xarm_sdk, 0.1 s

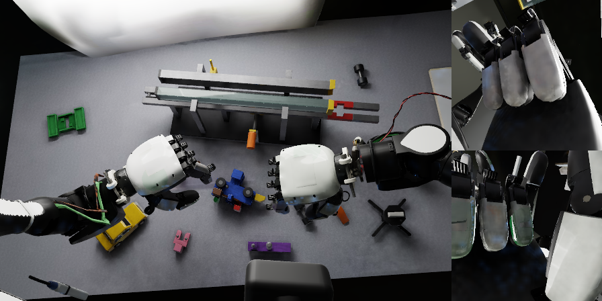R 241 -23 144, -81 14 -57, -8 -99 -13, 28, tips 48 100 69, 50 47 74, 23 76 8, 36 74 -7, 49 74 -22. L 276 157 137, -32 -76 -57, 70 -59 39, 24, tips 27 -104 63, 26 -54 66, 13 -81 3, 28 -79 -10, 44 -78 -23. Camera 142 22 852, 28 12 -95, 7 -99 -11
right.set_servo_cartesian([241.4, -22.9, 143.8, -166.9, 53.9, 6.2])
right.set_gripper_position(256)
right.move_thumb(48.2, 100.0, 68.8)
right.move_index(50.2, 47.4, 73.8)
right.move_middle(23.2, 75.7, 8.3)
right.move_ring(35.7, 74.4, -7.2)
right.move_little(48.9, 74.5, -22.2)
left.set_servo_cartesian([275.7, 156.9, 136.5, 145.2, 46.4, 23.2])
left.set_gripper_position(209)
left.move_thumb(27.0, -104.0, 63.2)
left.move_index(26.1, -54.4, 65.7)
left.move_middle(12.8, -80.7, 2.5)
left.move_ring(28.4, -79.3, -10.2)
left.move_little(44.1, -78.0, -23.0)

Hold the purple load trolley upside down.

right.set_servo_cartesian([251.1, -54.7, 148.9, -171.4, 53.5, -8.0])
right.set_gripper_position(320)
right.move_thumb(48.2, 99.7, 68.8)
right.move_index(50.2, 47.5, 73.7)
left.set_servo_cartesian([272.6, 143.2, 146.6, 145.1, 37.8, 18.2])
left.set_gripper_position(259)
left.move_thumb(27.0, -103.9, 63.2)
left.move_index(26.1, -55.2, 65.5)
